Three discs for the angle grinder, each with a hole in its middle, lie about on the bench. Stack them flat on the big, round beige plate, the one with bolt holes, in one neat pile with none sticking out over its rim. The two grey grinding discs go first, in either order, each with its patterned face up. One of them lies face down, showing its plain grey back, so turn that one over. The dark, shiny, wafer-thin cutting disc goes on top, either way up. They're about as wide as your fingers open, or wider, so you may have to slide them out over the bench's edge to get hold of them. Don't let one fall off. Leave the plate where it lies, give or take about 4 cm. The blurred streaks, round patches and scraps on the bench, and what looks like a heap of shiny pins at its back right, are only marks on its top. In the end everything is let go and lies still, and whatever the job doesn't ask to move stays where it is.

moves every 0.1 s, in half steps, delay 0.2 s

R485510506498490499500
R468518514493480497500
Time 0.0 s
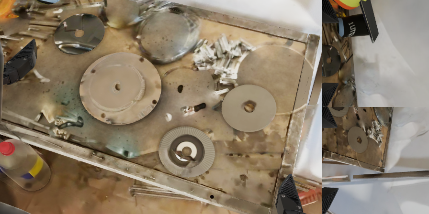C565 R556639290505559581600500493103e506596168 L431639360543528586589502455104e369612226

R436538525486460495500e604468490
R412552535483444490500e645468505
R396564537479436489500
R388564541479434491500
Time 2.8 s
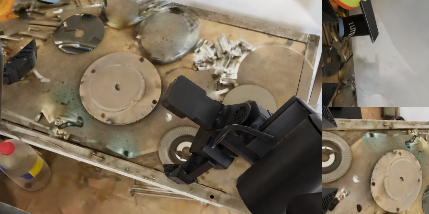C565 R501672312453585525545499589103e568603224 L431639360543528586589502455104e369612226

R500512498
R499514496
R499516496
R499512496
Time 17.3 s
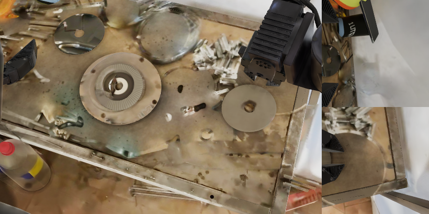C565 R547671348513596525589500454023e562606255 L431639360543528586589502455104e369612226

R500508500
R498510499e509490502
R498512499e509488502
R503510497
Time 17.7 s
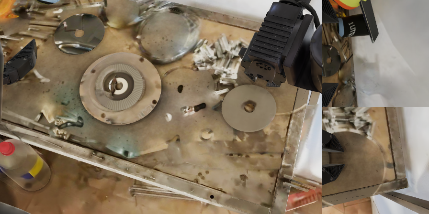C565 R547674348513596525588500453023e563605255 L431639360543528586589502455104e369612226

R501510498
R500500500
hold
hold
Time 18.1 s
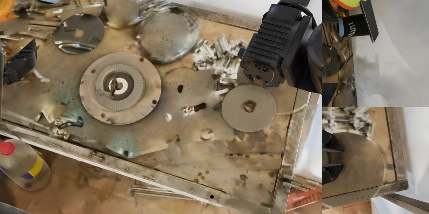C565 R547674348513596526589500454023e564604255 L431639360543528586589502455104e369612226

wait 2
R498502499
R497504497502500500500
R495506489
R493508479
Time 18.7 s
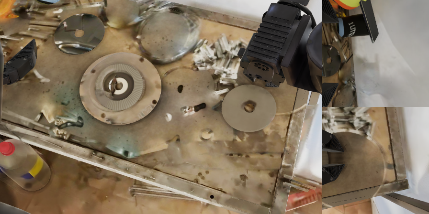C565 R547673348514596526589500453023e564604254 L431639360543528586589502455104e369612226

R492508473
R489508472
R487508470e513492478
R486508468e515490478
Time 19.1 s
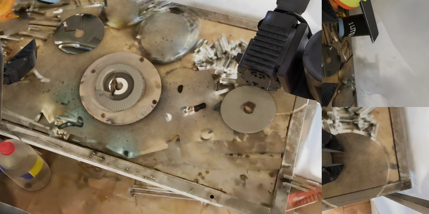C565 R545673346514595527588500453023e564604252 L431639360543528586589502455104e369612226

R486506468
R486508468
R486508468
R486508468
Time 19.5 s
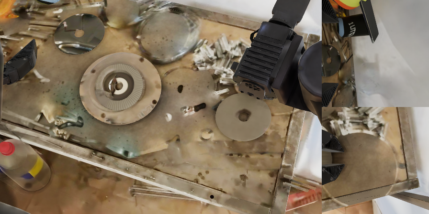C565 R543673341514595527588500453023e566603248 L431639360543528586589502455104e369612226

R486508468
R486508468e512490481
R486508468e512488483
R484506469
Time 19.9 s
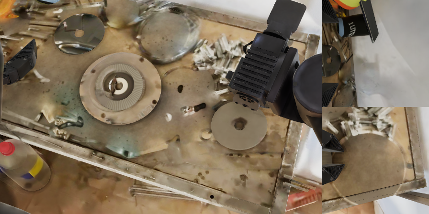C565 R541673337514595527588500453023e567603244 L431639360543528586589502455104e369612226

R484508467
R484508467
R486508468
R486508468
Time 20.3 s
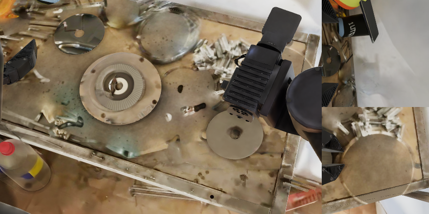C565 R538673332514595527588500453023e569602241 L431639360543528586589502455104e369612226

R486508468e510488483
R486508466e511486485
R486506466
R484508467
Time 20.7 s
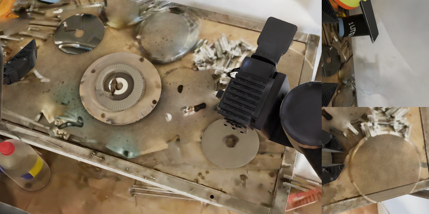C565 R536673327514595527588500453023e570601238 L431639360543528586589502455104e369612226

R484508467
R484508467
R486508466
R486508466
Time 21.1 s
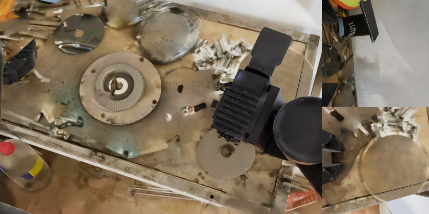C565 R533673322514595527588500453023e571599235 L431639360543528586589502455104e369612226

R486506466
R484508467e509486488
R484508467e510484489
R484506467
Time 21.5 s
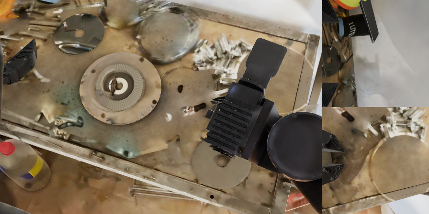C565 R531673317514595527588500453023e572599232 L431639360543528586589502455104e369612226

R484506467
R486508466
R486508466
R483508463
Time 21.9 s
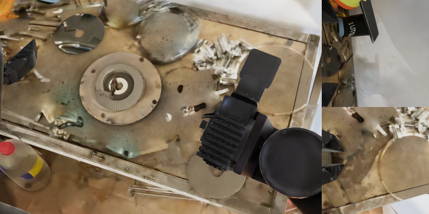C565 R528673313514595527588500453023e573597230 L431639360543528586589502455104e369612226

R483508463
R483508463
R486508468
R490508474
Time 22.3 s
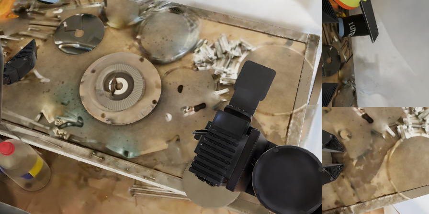C565 R526673309514595528588500453023e573596228 L431639360543528586589502455104e369612226

R493506481
R497506486
R497508488
R498508490
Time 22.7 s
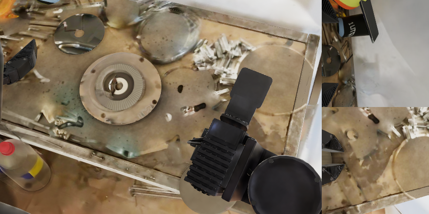C565 R525673306514595528588500453023e573596226 L431639360543528586589502455104e369612226

R498506490
R497506488
R498508490
R498508490
R499504494
R500500498
R500484502501500504500
R503466503505502505500
R500462490522512515500
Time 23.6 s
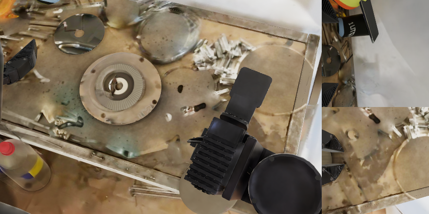C565 R524673306513596526589501453023e574593224 L431639360543528586589502455104e369612226

R489468472535518527500
R487486437539522534500
R483496428544526539500
R479510410543526541500
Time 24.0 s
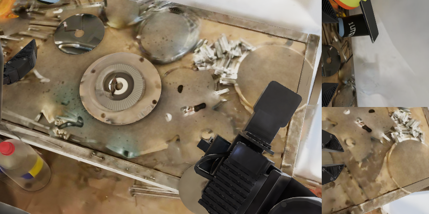C565 R523665306503588547581525448023e577583217 L431639360543528586589502455104e369612226

R476514409541526544500
R480520408541526542505
R480518416545528541505
R482522422542526539500
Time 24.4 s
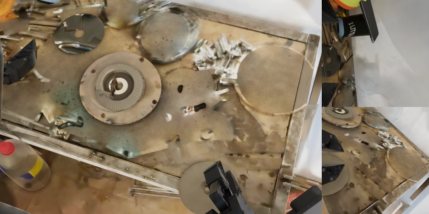C565 R520662293490558581553572455024e575576205 L431639360543528586589502455104e369612226

R487520445524516523500
R487516456524516523500
R493506469523514519500
R490516459530516524500
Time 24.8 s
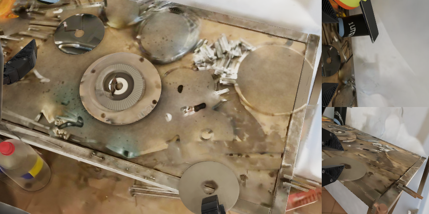C565 R517664283492536593531589468027e567587196 L431639360543528586589502455104e369612226

R491520455543522533500
R494536465537522528500e416562456
R498544484527518520500e421558471
R505536497517512510500
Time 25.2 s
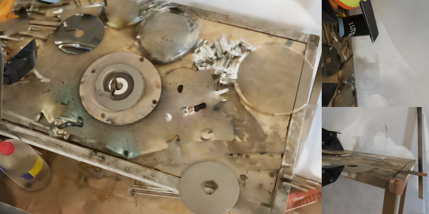C565 R515667275499511599509599489027e557596190 L431639360543528586589502455104e369612226

R505526505510506506500
R506510507505502503500
R505500505
R503498503
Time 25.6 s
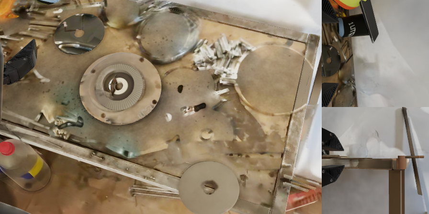C565 R514674273506500600500600500027e547604187 L431639360543528586589502455104e369612226

R503498503
R502498501
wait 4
R502500508
R502500516
R503498532500500500492
R502496545502500500492
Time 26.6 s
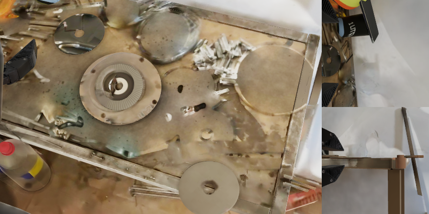C565 R515674275506500600500600500027e547605188 L431639360543528586589502455104e369612226

R503496538502500500492
R503498528
R501498514500502500480
R499496506502502500481
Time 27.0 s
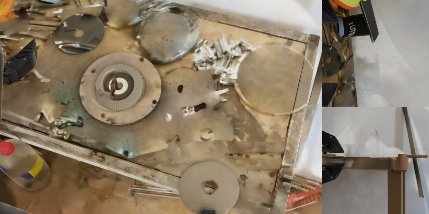C565 R516675281506500600500600500019e547606190 L431639360543528586589502455104e369612226

R498498500500500500489
hold
hold
hold
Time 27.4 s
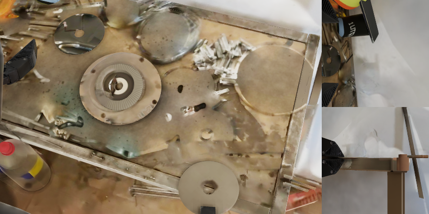C565 R516674283507500600500600500002e547607190 L431639360543528586589502455104e369612226

R498490500
R498480500
R499466504
R498454509
R498460509
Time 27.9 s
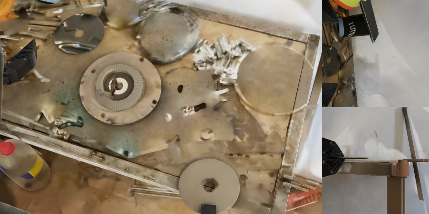C565 R516671283507500600501600500002e548605190 L431639360543528586589502455104e369612226

R497472507e504486489
R499486502e498492490
R502496500
hold
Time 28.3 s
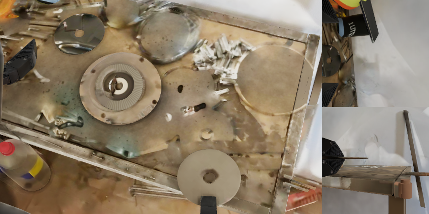C565 R516664285506500600500600500002e551602189 L431639360543528586589502455104e369612226

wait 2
R496492507495498489498
R489482515491494480498
R475468526486490460498
R469462536485486444498
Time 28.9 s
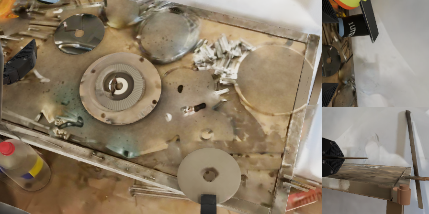C565 R515663287505503600508600496002e551602189 L431639360543528586589502455104e369612226

R481474523492492465498
R481484525496488456498
R471484534495480433498
R475486541496476421498e515494511
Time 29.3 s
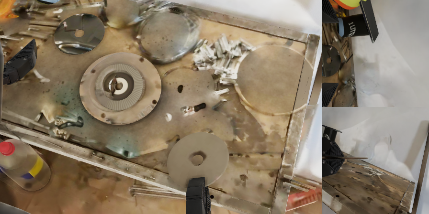C565 R509657293498511599543590491002e554602192 L431639360543528586589502455104e369612226

R477490542497476417498e522482507
R487492540499478418498
R483488541501478424498
R480482544501476424498
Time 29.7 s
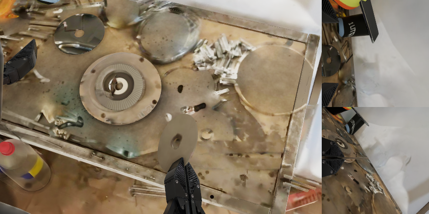C565 R503655299489517598582557499002e557601195 L431639360543528586589502455104e369612226

R478476546501476426498
R476476547505476427498e523482521
R474480547507474426498e510498516
R474488547512474427498
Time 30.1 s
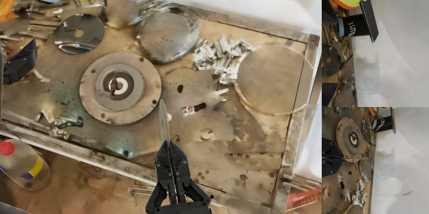C565 R497654307484527595599503516002e565596200 L431639360543528586589502455104e369612226

R470490548516470430498
R466498549517468432499
R466500549517468432499
R466500547517468432498
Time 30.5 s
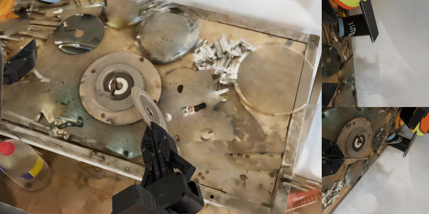C565 R491654315478529593579449534002e565598204 L431639360543528586589502455104e369612226

R464500548515468433498
R462502548515468435499
R462504548516468437499e485536551
R464516548514470447498e485532549
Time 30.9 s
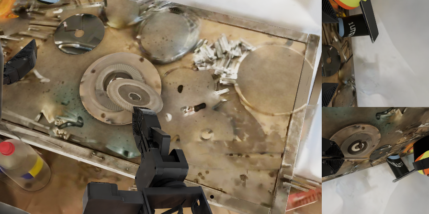C565 R483655326471533590526412541002e562607214 L431639360543528586589502455104e369612226

R464522548513474460499
R474526539510482473499
R483526531507490486498
R492522516503496493499
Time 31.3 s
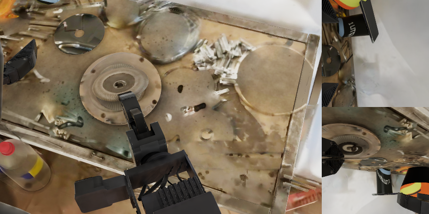C565 R477658333466535587492407535002e560612222 L431639360543528586589502455104e369612226

R496512507
R497508503
R498506500
R500504500
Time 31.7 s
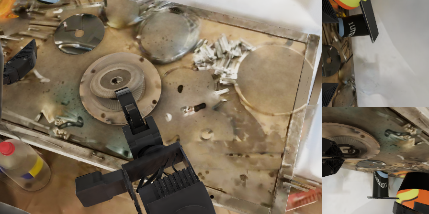C565 R475662337465535587487406532002e558614226 L431639360543528586589502455104e369612226

hold
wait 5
R500502498500500500514
R500502498500500500508
R500498500500500500505
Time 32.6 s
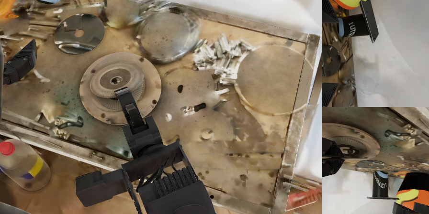C565 R475662337465535587487406532003e558614226 L431639360543528586589502455104e369612226

hold
hold
hold
R500502500491500496500 L509510512493500504492
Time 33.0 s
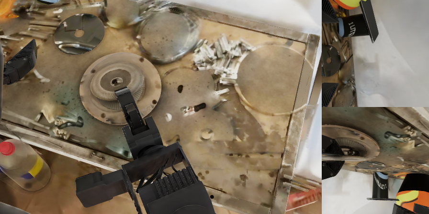C565 R475663336465535587487406533009e558614226 L431639360543528586589502455104e369613227

R501508498480500492500 L518520524487502507493
R503504495473500488515 L543526553478504513468e493566619
R505506488468500485515 L557542575466504520471e518590679
R508490480480498492511 L572526596468508522460
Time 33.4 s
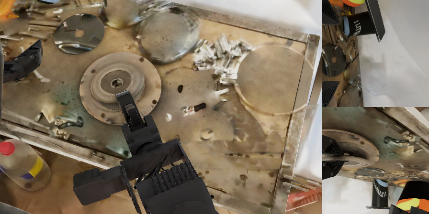C565 R476665335467547582482412544011e559613227 L433646363541539582589501455096e371617235

R510480473493498497500 L573526608468506522466
R529468456 L575520610466506520460
R536454444 L576520605464506521468
R557452437 L570514596462506521480
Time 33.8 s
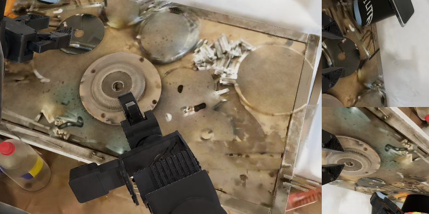C565 R478663330469559575477419554023e562610228 L444661377534570563587503451049e381631273

R575454435 L544532590454506529492e530382733
R566470448 L527526578457504529500e538382695
R545482463e527430467 L511506571469500524500e543390648
R520492481 L502488551489498513500e526436576
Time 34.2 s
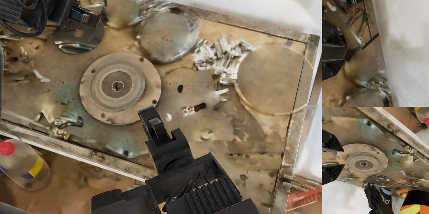C565 R490654318469559575478419554023e573594218 L457669388527587541584500446024e392623308

R506500492 L501486522
L499496504
hold
hold
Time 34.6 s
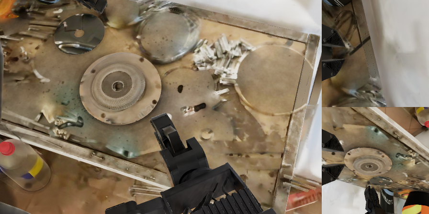C565 R494652315469559575477419555023e576586215 L458669396519593532584501446024e397611324

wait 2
L500506502
L502512501
L499510502
L499510502e478486511
L499512502e472482513
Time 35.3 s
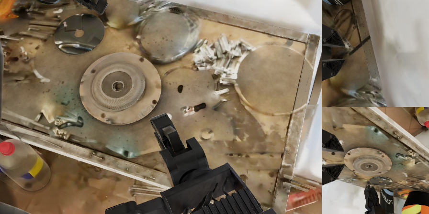C565 R494652315469559574477419555023e576586215 L459670396520593532584501446024e396611324

L487512505
L494512501
L500514500
L498512500e482486510
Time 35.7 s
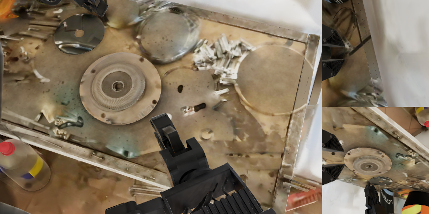C565 R494652315469559574477419555023e576586215 L459672396519593532584501446024e393609325

L498514499e478482511
L500500500
L500500500500500500500
L503512495
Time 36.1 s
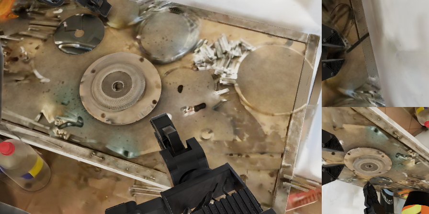C565 R494652315469559574477419555023e576586215 L460672397521592533584500446024e391608326

L501508496
hold
hold
L499504496
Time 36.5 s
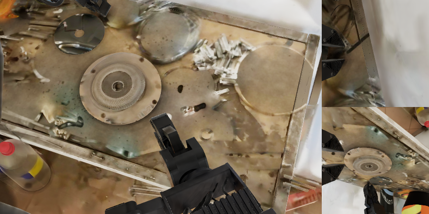C565 R494652315469559574477419555023e576586215 L460672397521592533584500446024e392608326

L497506497500500502500
L492506492499500504500
L484508485e479490505
L482508476e465492500
L469508474
L469508466
